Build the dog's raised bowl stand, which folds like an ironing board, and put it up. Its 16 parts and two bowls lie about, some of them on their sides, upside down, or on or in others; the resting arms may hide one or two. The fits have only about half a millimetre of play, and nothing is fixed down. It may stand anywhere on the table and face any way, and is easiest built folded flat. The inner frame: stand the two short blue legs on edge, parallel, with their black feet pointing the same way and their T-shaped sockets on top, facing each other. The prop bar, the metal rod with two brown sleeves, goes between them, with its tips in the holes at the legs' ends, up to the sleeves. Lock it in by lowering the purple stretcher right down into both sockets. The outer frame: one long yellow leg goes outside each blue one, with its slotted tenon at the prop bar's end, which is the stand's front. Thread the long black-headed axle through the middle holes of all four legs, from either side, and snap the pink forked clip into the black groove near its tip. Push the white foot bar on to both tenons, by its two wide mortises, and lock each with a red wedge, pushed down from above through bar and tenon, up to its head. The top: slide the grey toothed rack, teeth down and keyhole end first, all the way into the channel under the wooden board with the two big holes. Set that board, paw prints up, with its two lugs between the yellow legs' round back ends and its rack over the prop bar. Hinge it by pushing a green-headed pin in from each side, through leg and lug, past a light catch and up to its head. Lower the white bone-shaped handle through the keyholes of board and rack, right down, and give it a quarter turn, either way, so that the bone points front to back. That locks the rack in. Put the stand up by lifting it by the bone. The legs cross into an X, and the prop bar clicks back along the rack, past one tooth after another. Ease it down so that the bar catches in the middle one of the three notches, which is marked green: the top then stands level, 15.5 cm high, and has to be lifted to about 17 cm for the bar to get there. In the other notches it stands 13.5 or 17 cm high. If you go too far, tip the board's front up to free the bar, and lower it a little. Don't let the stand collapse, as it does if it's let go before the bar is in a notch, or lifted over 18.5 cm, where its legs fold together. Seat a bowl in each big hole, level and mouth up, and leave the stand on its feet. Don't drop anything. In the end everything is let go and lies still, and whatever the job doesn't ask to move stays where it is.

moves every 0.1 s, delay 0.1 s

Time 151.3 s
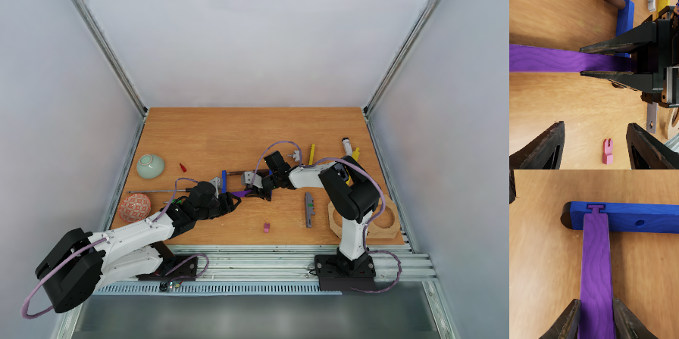C559 R490711342422562495491498600022 L484697329563564544571429501045

R508512498498503494490
R509510498497504494490
R510510498498503493490
R510510498498503493490
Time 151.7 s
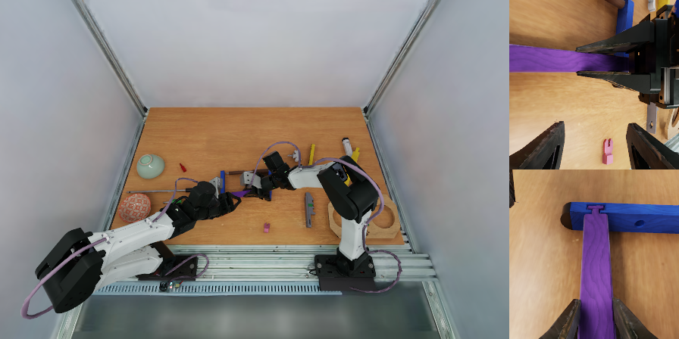C559 R490711342422562495492498600022 L484697329563564544571429501045

R510510498498503493490
R510510498498503494490
R510510498498503493490
R509510498498503494490
R509510498498503494490
R509509497497503494490
R508506497497503494490
R508502497497503495490
R507499498497503495490
R507496498497503495490
R506492499498503496490
R505488499499502497490
R504485500499502497490
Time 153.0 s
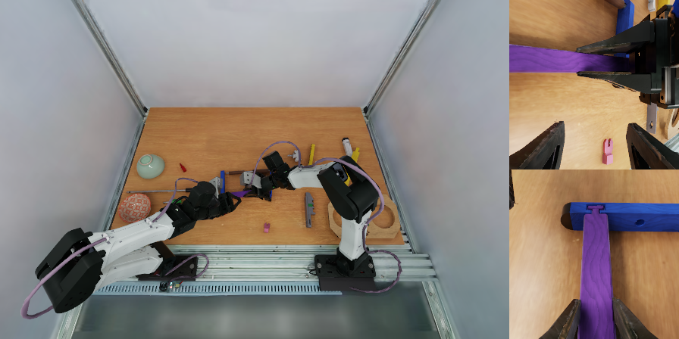C559 R490711342423563495493500600022 L484697329563564544571429501045

R503483501
R503481501500501499490
R502479501
R501479502
